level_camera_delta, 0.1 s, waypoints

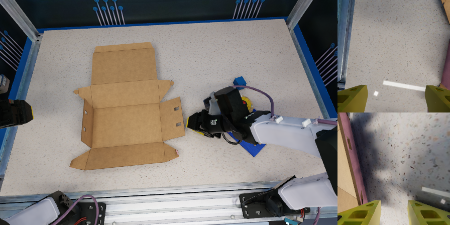R 72 672 260, -69 70 19, 70 71 -8, 26. L -420 507 224, -6 94 32, 97 -1 23, 57. Camera 696, -1 91 42, 100 1 0

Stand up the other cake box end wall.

R481471522517497511499 L497498499501500502501
